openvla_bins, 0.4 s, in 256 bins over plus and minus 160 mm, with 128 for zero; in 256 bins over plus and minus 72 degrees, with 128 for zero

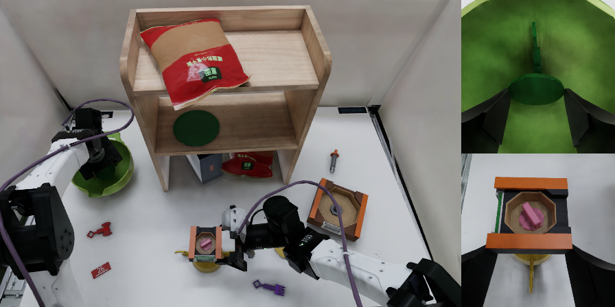R -28 230 723, -95 17 26, 0 -83 55, 78. L -394 45 890, -34 17 92, 76 -53 38, 63. Camera 831, 2 -56 -83

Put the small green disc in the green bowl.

128 129 129 127 129 128 255 127 129 129 128 128 128 220
